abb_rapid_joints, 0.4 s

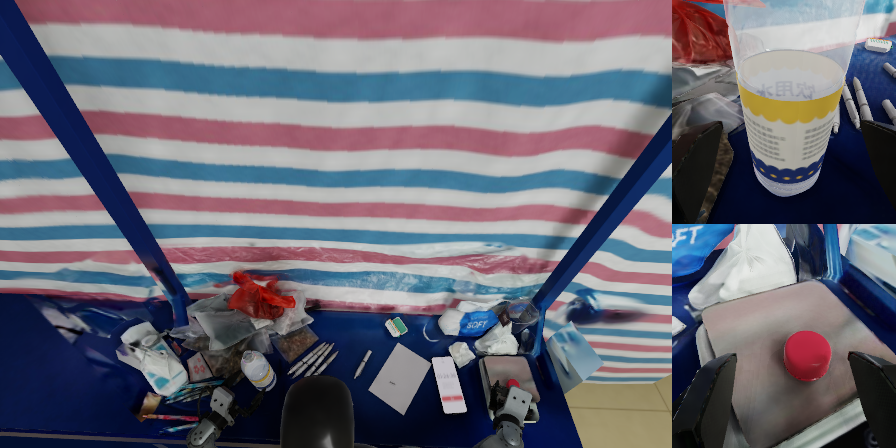R joints -13 -21 -64 20 -1 17 40, 212 -483 61, 81 -44 -38, -48 -88 1, 59. L joints 3 17 37 -6 -16 4 -69, 243 218 93, 81 -57 -13, -58 -82 1, 82. Camera -93 -28 1095, 67 0 -74, -3 -100 -2
T_ROB_R: MoveAbsJ [-13.5,-21.2,-64.3,19.7,-1.3,17.4,39.6], vmax, fine, tool0;
T_ROB_R: g_MoveTo 59.5;
T_ROB_L: MoveAbsJ [2.6,17.1,36.7,-6.1,-16.4,3.9,-69.1], vmax, fine, tool0;
T_ROB_L: g_MoveTo 81.8;

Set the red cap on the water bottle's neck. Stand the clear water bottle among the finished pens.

T_ROB_R: MoveAbsJ [-20.6,-31.9,-63.9,48.5,-2.5,2.6,39.0], vmax, fine, tool0;
T_ROB_R: g_MoveTo 55.0;
T_ROB_L: MoveAbsJ [-3.1,15.8,31.3,-4.2,-11.4,5.5,-63.8], vmax, fine, tool0;
